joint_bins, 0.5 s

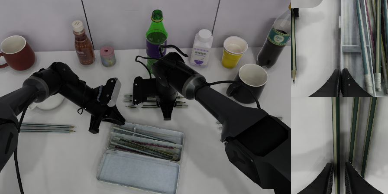R joints 32 135 -113 -9 66 -54, 434 -49 16, 16 -2 -99, 99 0 16, 13. L joints -11 123 -86 -46 65 112, 372 81 28, -15 -65 -75, -98 21 2, 2. Camera 5 1 713, 55 1 -84, 0 -100 -1

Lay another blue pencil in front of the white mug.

124 98 147 139 126 124 31 130 124 131 127 127 131 43
